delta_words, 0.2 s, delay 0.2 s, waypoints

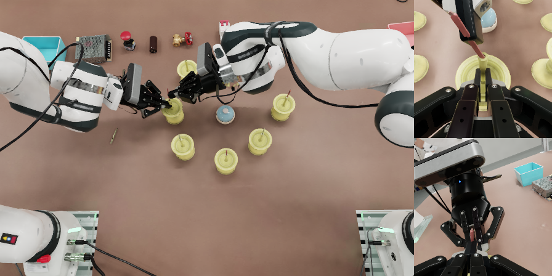R -146 904 454, -91 38 -14, 0 35 94, 3. L -170 959 445, 79 61 -1, 0 0 -100, 7. Camera 1051, -4 95 32, 100 4 0

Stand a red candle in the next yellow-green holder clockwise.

R down 4 near 10 tipaway 14 cw 1 tipright 1 close 3 L left 1 down 3 away 1 tipaway 0 close 7
